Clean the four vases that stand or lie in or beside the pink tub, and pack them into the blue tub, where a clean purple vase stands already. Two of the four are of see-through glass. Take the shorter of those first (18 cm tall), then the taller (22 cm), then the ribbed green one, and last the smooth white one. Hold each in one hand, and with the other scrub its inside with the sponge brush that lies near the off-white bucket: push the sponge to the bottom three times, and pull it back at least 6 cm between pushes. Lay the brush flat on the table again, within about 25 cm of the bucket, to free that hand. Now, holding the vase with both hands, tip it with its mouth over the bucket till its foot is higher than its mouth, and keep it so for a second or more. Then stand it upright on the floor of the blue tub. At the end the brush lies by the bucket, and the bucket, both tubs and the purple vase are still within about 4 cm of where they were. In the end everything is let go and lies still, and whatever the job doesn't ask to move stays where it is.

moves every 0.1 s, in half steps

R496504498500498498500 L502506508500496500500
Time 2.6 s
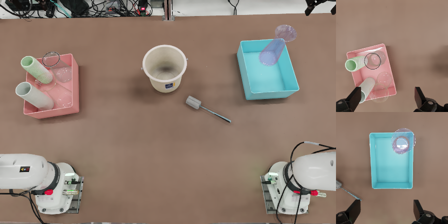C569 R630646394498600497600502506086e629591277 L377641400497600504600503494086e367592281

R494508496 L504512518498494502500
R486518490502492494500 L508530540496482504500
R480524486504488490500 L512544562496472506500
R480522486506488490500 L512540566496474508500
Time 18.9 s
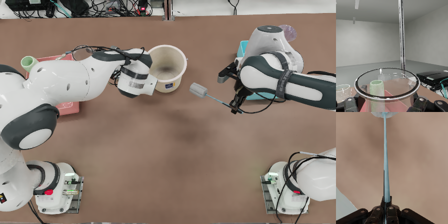C569 R564703325493592463564533569001e628590258 L402690387410495543542503590070e409610295

R474436492482510506499 L570484478504514516490
R470434492482510506499 L574486476504514518490
R468432490480510506499 L576490476504514518490
R466426488478512506499 L584494474504516520490
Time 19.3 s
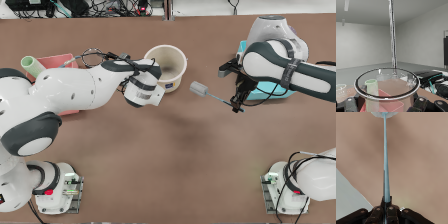C569 R563695323492590457567537565001e629590258 L411690384414494550550505586070e411610292

R468438494482510508499 L570492478504512518490
R466438496480510506499 L576494476504512518490
R462436494478510506499 L580494474504512518490
R458428492476510504499 L590496472504514518490
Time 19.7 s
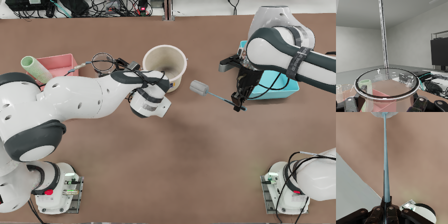C569 R561684320491586449569542559001e629590258 L423692379420491560559507580070e414612289

R460442500478510506499 L576492476504510516490
R458442502478510504499 L580494474504510518490
R456442504474510504499 L584496474504510518490
R452434502472510502499 L592498470504512518490
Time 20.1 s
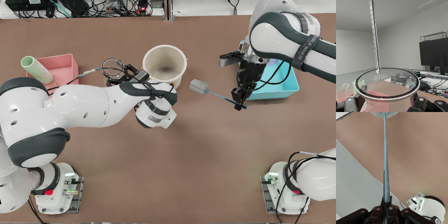C569 R559675318490582443572546553001e628590260 L434694375427489567567509574070e418614287

R454448506476508504499 L578496476504508518490
R450446508474508502499 L582496472504508520490
R448442506472508502499 L584496468504510520490
R446434504470510500499 L592498464502512520490
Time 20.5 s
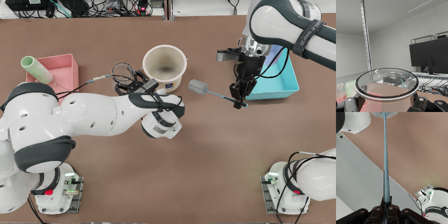C569 R556666315490576436574549546001e627590263 L444696370434487574573511567070e421616284

R450448510474508502499 L576496470502508518490
R448448512474508502499 L578496466504508520490
R446446510472508500499 L580498464504510520490
R442440508468508500499 L588502460504512522490
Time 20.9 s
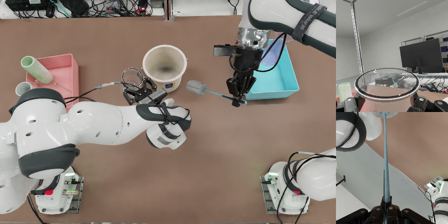C569 R552658314489569429577551538001e624590268 L455698365442485580579514560070e424618282

R448450512474508500499 L574500466504510520490
R444454514474506500499 L576500460504510520490
R442454514472506498499 L578500458504512520490
R436448512468508496499 L584502454504514522490
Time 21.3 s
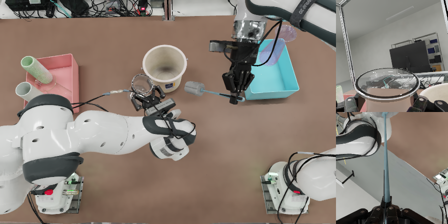C569 R548651313489562422580552530001e622591273 L466701359451484586584519551070e427621279

R442460514474506498499 L568498462504510520490
R440464516472504498499 L570502458504512520490
R438466514472504496499 L572502454504514520490
R432462510468504494499 L580506450504518522490
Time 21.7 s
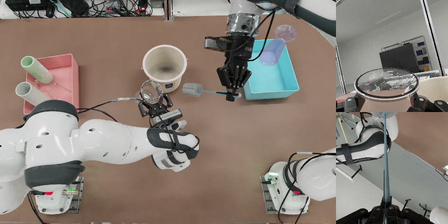C569 R544645312489553416583552522001e619592279 L475702352462483591588523541070e429622275

R440474512474502496499 L564502460504512518490
R438478514472502494499 L564506456504514520490
R434480516470502492499 L568508454502516520490
R434478516470504492499 L570508454502516520490
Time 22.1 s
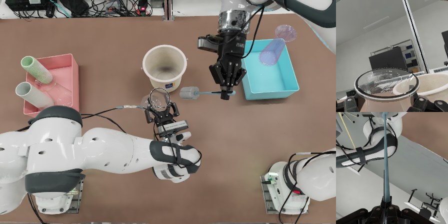C569 R539641312491544411586549515001e615595286 L485704345474482595591528531070e430624272

R424482518464502490499 L564508454502514520490
R418488522460502486499 L554506456504512518490
R430494522468500490499 L538504472504506516490
R434510526474500494499 L524500488506500512490
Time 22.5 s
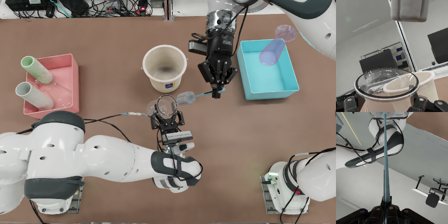C569 R532639312493532406590543508001e610598294 L491706338483482597592532522070e431624269

R438516526478500496499 L512496500506496512490
R442516524482502498499 L508494506506494510490
R446514520484500498499 L508494506506494510490
R452512518486500500499 L508494506506494510490
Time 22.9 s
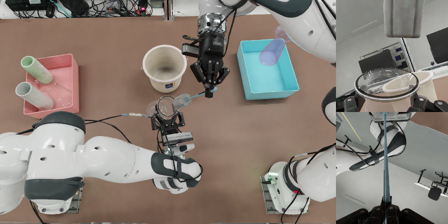C569 R528641314494527404591540506001e607602299 L492706338483482597592532522070e432625269

R456512518488502502499 L508494506506494510490
R460514518488502504499 L508494506506494510490
R462516518490502504499 L506494506506494508490
R462518516492502504499 L506494502506496506490
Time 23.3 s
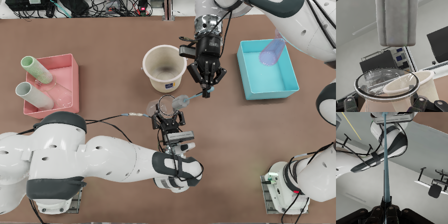C569 R526643315495526403592540506001e605603301 L492706339483481597591535523070e432625269

R462516516492502504499 L504496498506498502490
R464512514492502504499 L502494496
R466510514494504504499 L502492494
R468508512494504504499 L502492494
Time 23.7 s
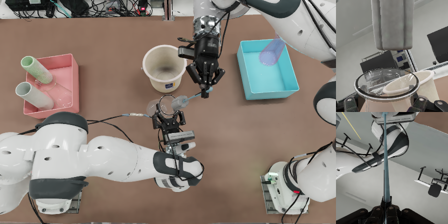C569 R525644315495525403592539506001e605604302 L493706339482481597591535523070e433626269

R468506512494504504499 L500492494
R468506512494504504499 L500492494
R468506512494504506499 L500492494
R468506512494504506499 L500492496
R468506512494504506499 L500492496
R468506512494504506499 L500494496
R468506512494504506499 L500496496
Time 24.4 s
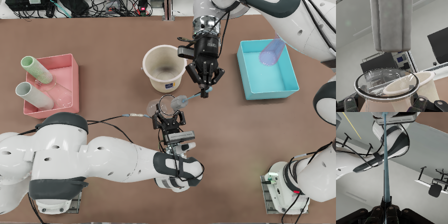C569 R525644315495525403592540505001e605604302 L493706339482480596591535524070e433626269

R472508512494502504499 L500496496
R480508510
R488506506
R492502504
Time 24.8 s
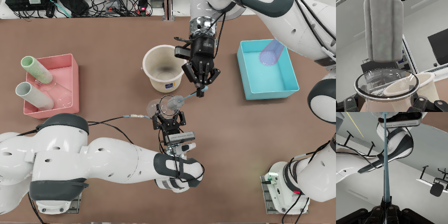C569 R522645316494522403591541504001e603606305 L493705339482479596590535524070e433627269

R496498500
R496496500
R498496498
R498496498
R498496498
R498496498
R498496498
R498496498
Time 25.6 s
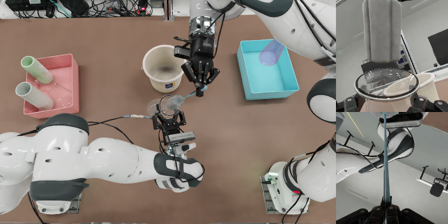C569 R522645317494522403591542504001e603606305 L493705339482479596590535524070e433627269

hold
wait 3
R500504502
R500510504496500500499
R498520508494498500499
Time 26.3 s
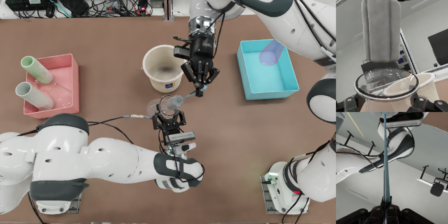C569 R521645317494522403591541503001e602607305 L493705339482479596590535524070e433627269

R494528510492498502499
R484548516494498502499
R474566518
R466582522
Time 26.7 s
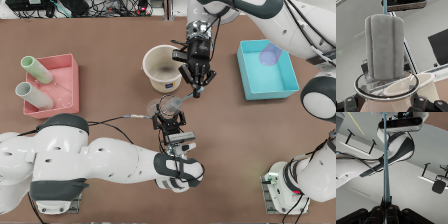C569 R520650318494519402592540502001e601609308 L493705339482479596590535524070e433627269

R462592522500496504499
R464594522502496504499
R466596524504494504499
R468600524506494506499
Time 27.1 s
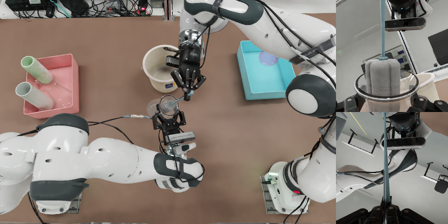C569 R512663321492516402592540499001e596616314 L493705339482479596590535524070e433627269

R472598522506492504499
R470600522506492504499
R470602524508492504499
R472600524508492506499
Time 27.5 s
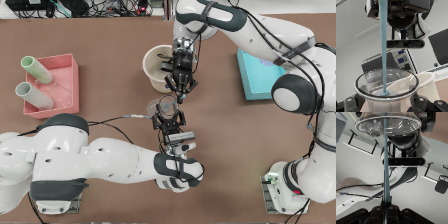C569 R507673323492515401592540499001e591624318 L493705339482479596590535525070e433627269

R470602524508492506499
R470604526508492504499
R476596524508494504499
R482584522508494504499
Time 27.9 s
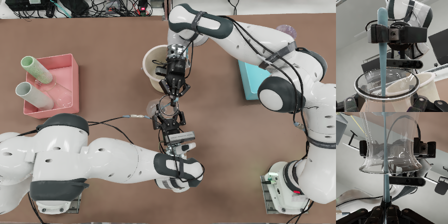C569 R501686325492515401592540499001e586634322 L493705339482479596590535525070e433627269

R486574520508494504499
R496552516510492504499
R500542514510494504499 L504496500
R524492502512494502499 L506492500
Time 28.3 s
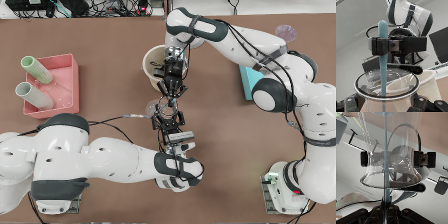C569 R499690327493514401591541499001e585639324 L492707339481480596590536525070e433627269

R546448490512494502499 L508490498
R566406480512494502499 L508490498
R586372470510496500499 L508490498
R588376466508496498499 L506492498
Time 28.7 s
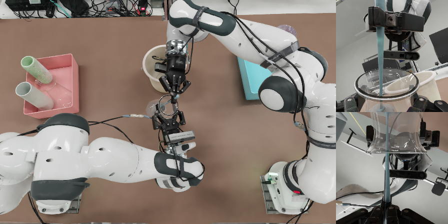C569 R503678326494516402590543502001e588632322 L492706339481479596590535526070e433627269

R582392464506498498499 L504494498
R550458474 L504496498
R522514486 L506498498
R498564498 L504498498
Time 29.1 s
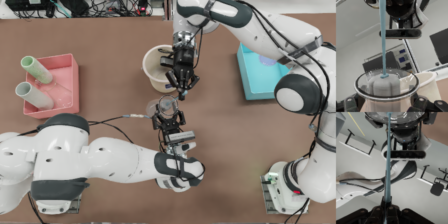C569 R509668324494518402591542503001e592623318 L492706339481479596590535526070e433627269

R484596508 L504498500
R476610514 L504498500
R480594512 L504498500
R478594518506494504499 L504498500
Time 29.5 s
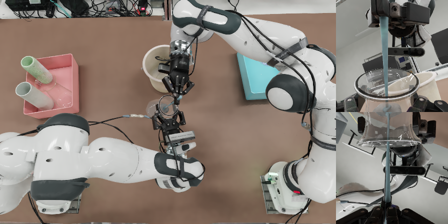C569 R505679324492515401591540499001e590628320 L492706339481479596590535526070e433627269

R476592520508494504499 L504498500
R474598524510494504499 L504498500
R482580520508492504499 L504498500
R492562516508492504499
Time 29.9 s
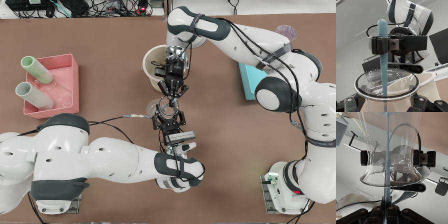C569 R500690326492515401591541499001e586637324 L492706339481480596590535525070e433627269

R498546514508492504499
R522494502510494504499 L502492500
R544448490512494502499 L504488500
R564406480512496502499 L504488500
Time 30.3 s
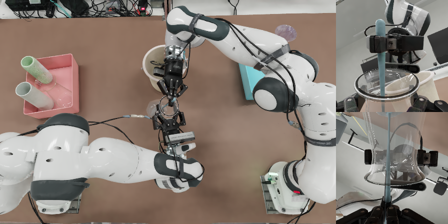C569 R500687327493515401591542500001e586637324 L493706339483479596590535524070e433627269

R582372470510496500499 L500492500
R586374466508498498499 L494498500
R580392464506498498499 L494500500
R550456474 L494506500
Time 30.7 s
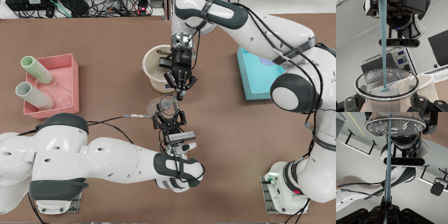C569 R508669324495519402591542503001e591625319 L493704339483478596591534524070e433626269

R520514484 L496510500
R496564498 L494510500
R482594508 L494510500
R476608514 L494510500
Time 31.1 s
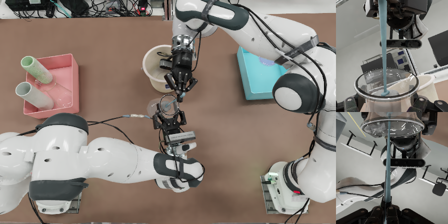C569 R507674324493517402591541501001e591625319 L493704339483478596591534524070e433626269

R482594514 L494510500
R478592518504494504499 L494512500
R476592522506494504499 L494510500
R472598524508494504499 L494510500
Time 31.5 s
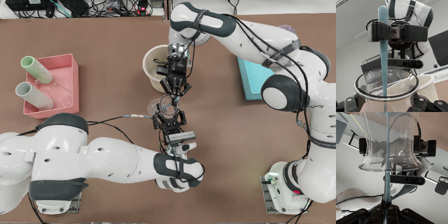C569 R502685325492515401591541499001e588633323 L493704339483478596591534524070e433626269

R482582520510492504499 L494510500
R490562516508492504499 L494510500
R496550512510494504499 L496504500
R514512504512494502499
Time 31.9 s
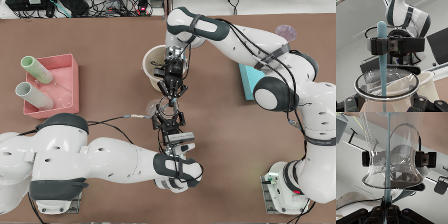C569 R499690327493514401591542499001e585639325 L493706339484479596590536523070e433626269

R530480496512496500499 L500494500
R548444488512496500499 L500494500
R564410478510496500499 L500494500
R580386470510496498499 L500496500
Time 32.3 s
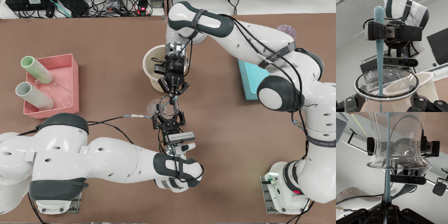C569 R501684327493515401590543501001e587636324 L493706339483479596590536523070e433626269

R588376464508496498499
R590374460506498498499
R586378456
R580378456 L500506500
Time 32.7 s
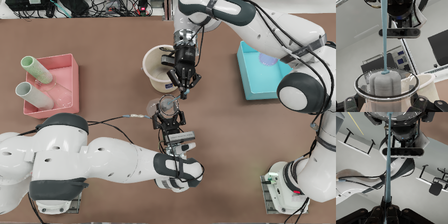C569 R512663323496519402590543504001e595620316 L493705339483478596590535524070e433626269

R578378456 L498506500
R568396460 L498506500
R558416464 L498506500
R542450472 L498506500
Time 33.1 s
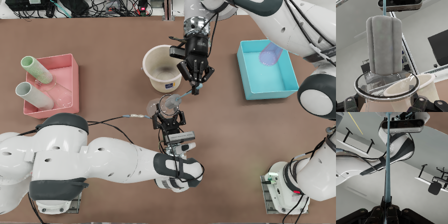C569 R519647319496520402590543505001e601611310 L493705339483478596590535524070e433626269

R528476480 L498506500
R518494484 L498506500
R514500488494502498499 L498506500
R514500490 L498504500
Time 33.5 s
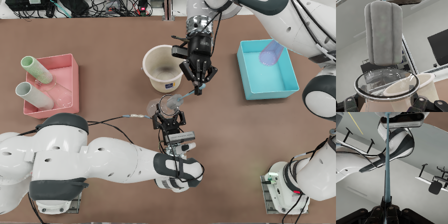C569 R521645318496520402591542505001e602609308 L493705339483479596591535524070e433626269

R514498492 L498504500
R514496494
R514496494
R512496494
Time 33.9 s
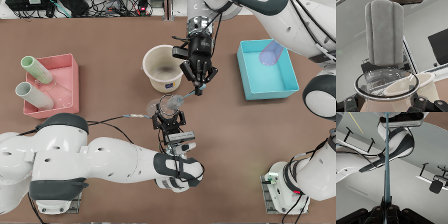C569 R521646318495519402591542504001e602609308 L493705339482479596590535524070e433626269

R510494492
R510494492
R510494492
R510494492
R510494492
R510496492
R508496494
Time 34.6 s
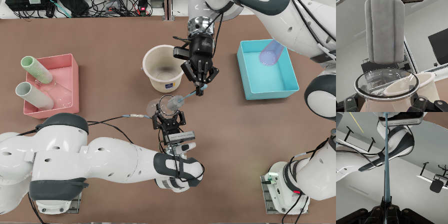C569 R522645318495518402591542503001e603608308 L493705339482479596590535524070e433626269

R504498496
hold
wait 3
R508500502504500504499
R518500504506498506499
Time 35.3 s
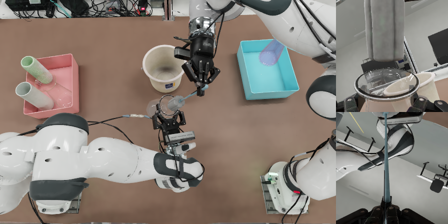C569 R522645317495518402591542503001e604607307 L493705339482479596590535524070e433627269

R536512510516494514499
R554528518524490520499
R570550526534484526499
R576564530540480530499
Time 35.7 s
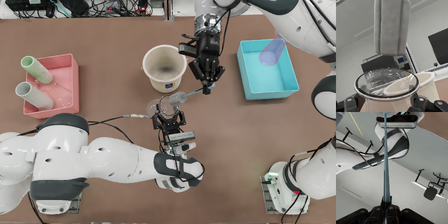C569 R527646319496524403587548508001e605606306 L493706339482479596590535524070e433627269

R574574536544478534499
R570578538544476534499
R566582540544474534499
R566586544542472532499
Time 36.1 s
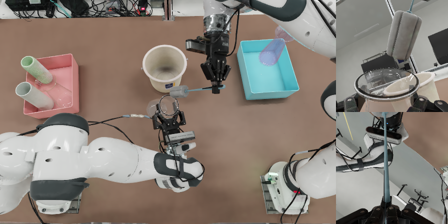C569 R538657325500544410575560529001e608603302 L493706339482479596590535525070e433627269

R552568536532478524499
R550568538530478522499
R552574542532476522499
R548566540530476520499
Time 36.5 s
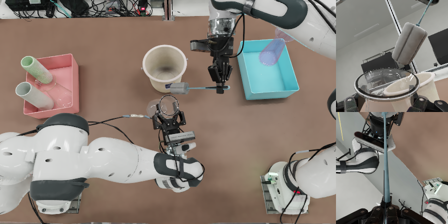C569 R543667329502555417564563543001e610601299 L493705339482479596590535524070e433627269

R548570542530474520499
R550574546530472522499
R546568546528474520499
R546572548528472520499
